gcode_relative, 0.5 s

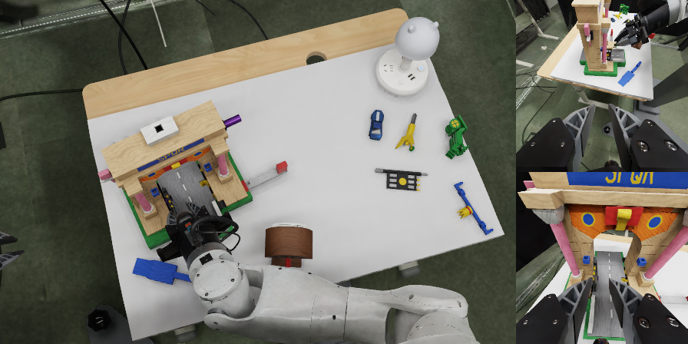R 399 29 138, 80 19 -57, 25 -97 2, 26. L 389 328 222, 15 -60 -78, -97 -24 0, 21. Camera 83 -37 1230, 31 -8 -95, -26 -96 0

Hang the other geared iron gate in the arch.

T1 G91 G1 X0.4 Y-71.7 Z17.4 A-6.1 B7.4 C7.7 S36.2
T2 G91 G1 X0.0 Y0.0 Z0.0 A0.0 B0.0 C0.0 S22.0
